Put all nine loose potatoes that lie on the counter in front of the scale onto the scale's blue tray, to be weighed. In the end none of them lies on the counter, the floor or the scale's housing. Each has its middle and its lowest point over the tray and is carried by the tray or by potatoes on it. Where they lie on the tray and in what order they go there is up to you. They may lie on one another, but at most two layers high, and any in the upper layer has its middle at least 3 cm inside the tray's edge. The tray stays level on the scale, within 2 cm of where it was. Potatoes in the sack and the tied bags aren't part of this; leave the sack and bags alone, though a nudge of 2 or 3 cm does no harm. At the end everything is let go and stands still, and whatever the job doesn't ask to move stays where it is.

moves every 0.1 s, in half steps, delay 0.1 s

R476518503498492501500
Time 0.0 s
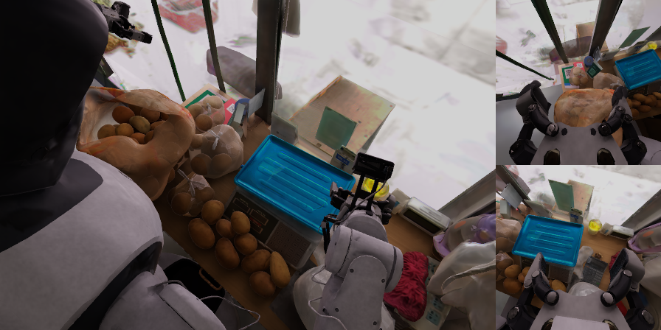C558 R567656327530559575593501462121e520659212 L432622429565557551561501421121e333632373

R451538505496484501500
R461532505497488503500
R461532505498488501500
R448540508497482500500
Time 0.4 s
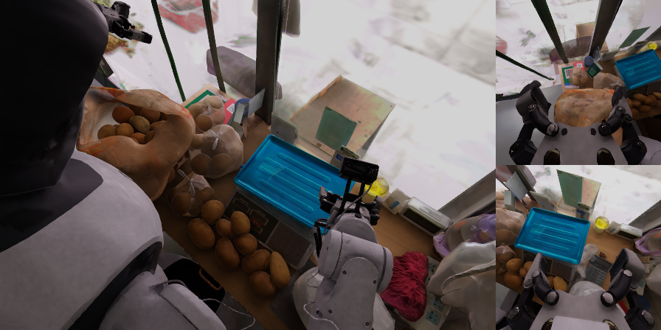C558 R559662328523560577596501471121e517661210 L432622429565557551561501421121e333632373

R437550507494480502500
R437550507494480502500
R440550508494480502500
R440552508494480502500
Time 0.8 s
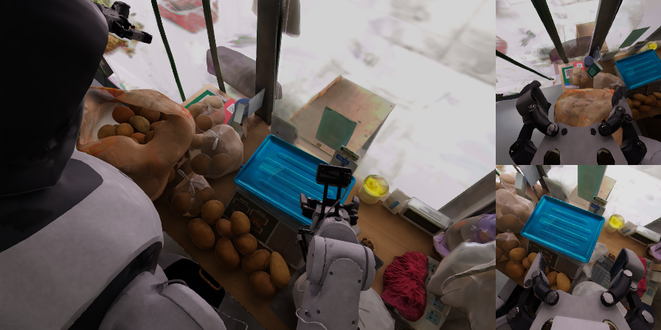C558 R548671330513563577599500483121e514662208 L432622429565557551561501421121e333632373

R437550507495480504461
R436550506495480504461
R439550506496480501473
R437550507496478501492
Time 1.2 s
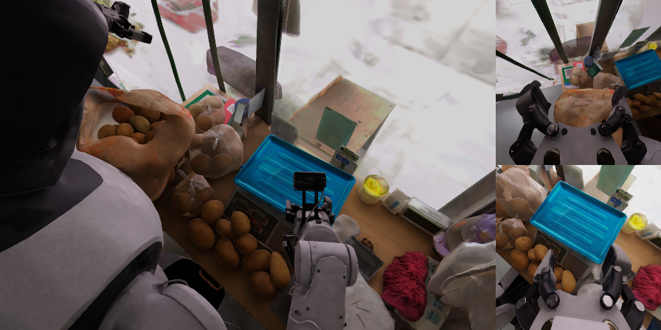C558 R536680331502565576600501497087e512662207 L432622429565557551561501421121e333632373

R437550507494478502500
R439550506494480502500
R440550508494480502500
R440550508495480504500
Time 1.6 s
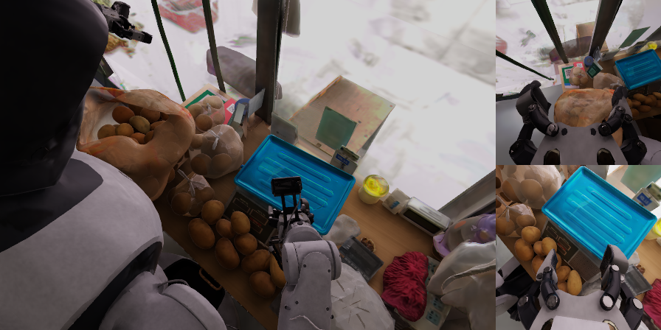C558 R524690332490568573599502512083e511663207 L432622429565557551561501421121e333632373

R440548508497480503500
R440548508496480501500
R440548508494480502500
R441548509495480504500
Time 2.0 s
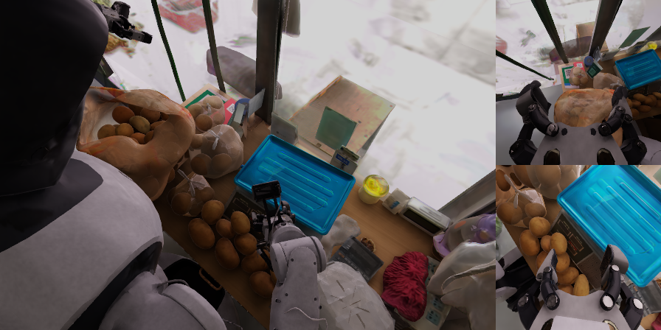C558 R511700333479570568597504526083e511665208 L432622429565557551561501421121e333632373

R441548509497480503500
R444544509496482501500
R451536508497484503500
R463530506498486501500
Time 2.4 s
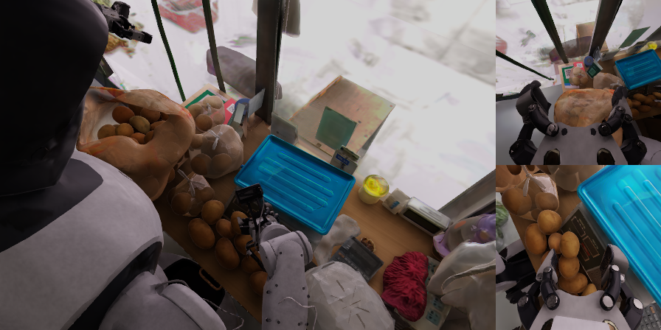C558 R499710335468572562592506540083e510668212 L432622429565557551561501421121e333632373

R481516503498494501500
R483512505498494501500
R483516505500494500500
R481518503498494501500
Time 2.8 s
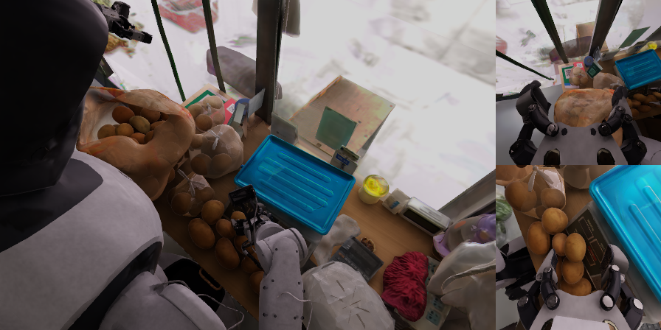C558 R496713335466572560590507543083e510669214 L432622429565557551561501421121e333632373

R484514503498494501500
R487512503
R489510502500496500500
R487510503498496501500
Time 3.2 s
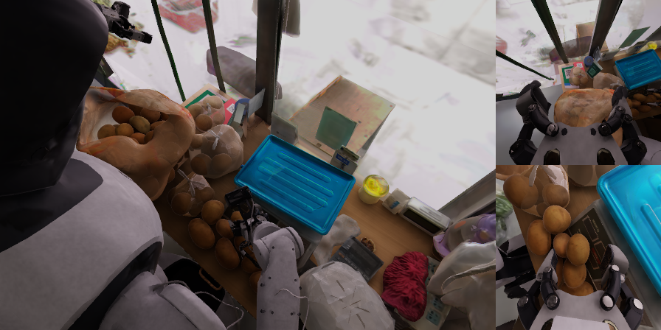C558 R493717335463573558588507547083e509671216 L432622429565557551561501421121e333632373

R487510503498496501500
R490508504
R496504501
hold
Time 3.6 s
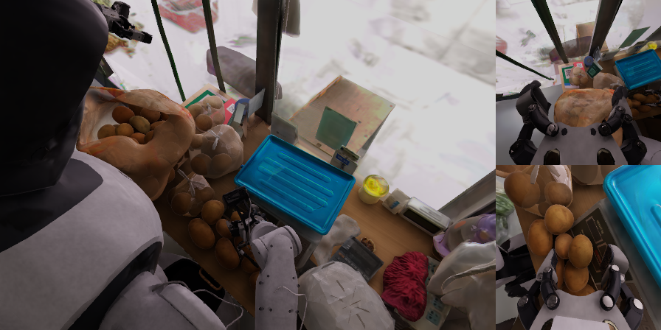C558 R491718336462573557587508548083e509671217 L432622429565557551561501421121e333632373

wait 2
R494518505
R491536508
R487540509
R489534509
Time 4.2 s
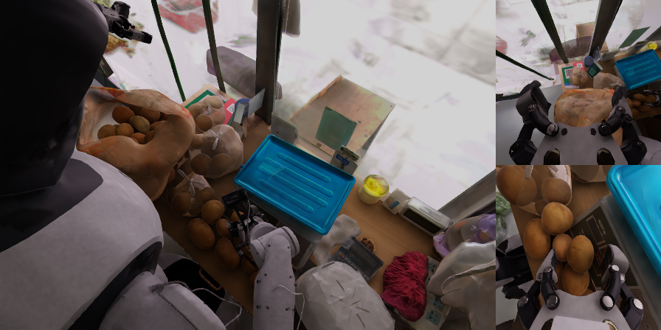C558 R490724337462573557587508548083e507673218 L432622429565557551561501421121e333632373

R491526508
R492520507
R498510507500498500460
R504502507500498500460
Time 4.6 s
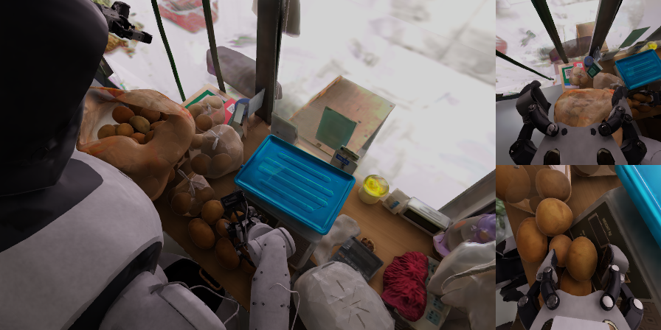C558 R489727338462573557587508548071e506675219 L432622429565557551561501421121e333632373

R505502503500500500460
R500500500500500500460
R498500501500500500460
R500500500500500500460
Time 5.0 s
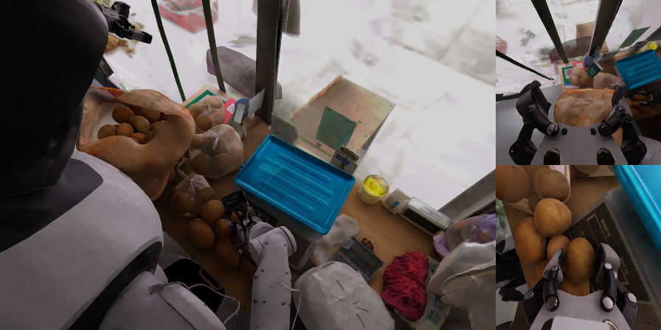C558 R490728339462573557587508549058e506675220 L432622429565557551561501421121e333632373

R503480495
R508458488
R517426485502514499490
R520408483502526499490
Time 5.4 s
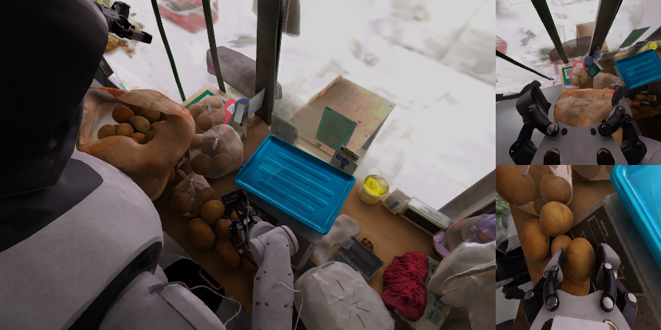C558 R491720337464573558589508545058e507673218 L432622429565557551561501421121e333632373

R513412497502526499490
R512424514502526499490
R506454516503514500490
R499478508
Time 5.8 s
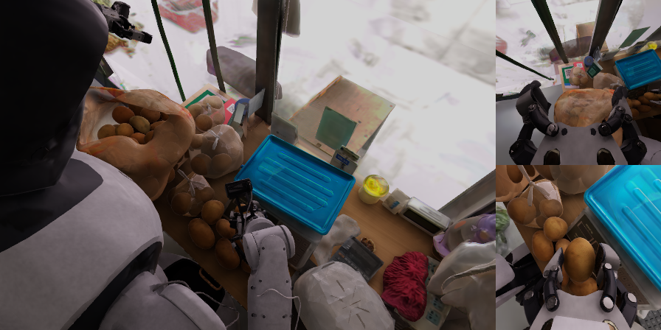C558 R494706338474573563595508530058e507672216 L432622429565557551561501421121e333632373

hold
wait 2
R508490527500512500490
R515482556500522500490
R505480549501514502490
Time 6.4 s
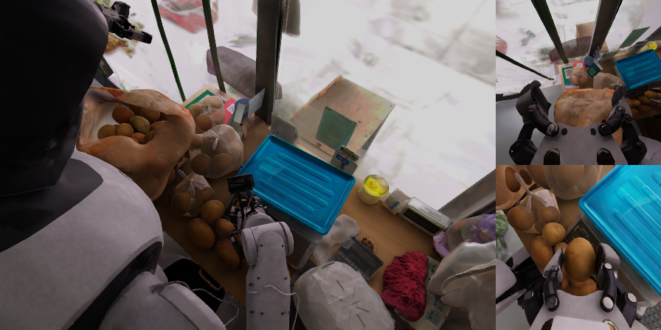C558 R497705343480573565597508521058e506675220 L432622429565557551561501421121e333632373

R504480550501514502490
R512482562500522500490
R510476571503522500490
R510476571503522500490
